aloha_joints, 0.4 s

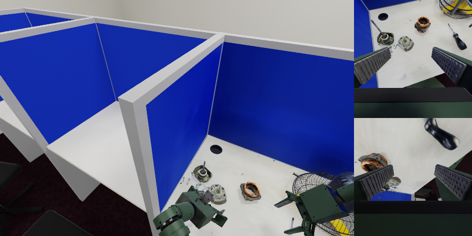R joints 112 -78 95 98 43 -117 -75, 376 -416 117, 3 47 -88, -100 7 0, 85. L joints -78 -126 163 -88 35 79 -16, 406 -141 186, 44 -47 -77, -72 -69 0, 85. Torso joints 270. Base. Head 0 39. Camera 110 -3 845, 77 0 -63, 1 -100 1
[-1.361, -2.196, 2.844, -1.534, 0.618, 1.374, -0.272, 1.00, 1.953, -1.355, 1.664, 1.702, 0.744, -2.035, -1.307, 1.00, 0.270, 0.000, 0.000, 0.000, 0.000, 0.685]

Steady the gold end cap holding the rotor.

[-1.361, -2.196, 2.844, -1.533, 0.618, 1.374, -0.272, 1.00, 1.953, -1.355, 1.663, 1.702, 0.744, -2.035, -1.307, 1.00, 0.270, 0.018, -0.008, 0.017, 0.000, 0.685]
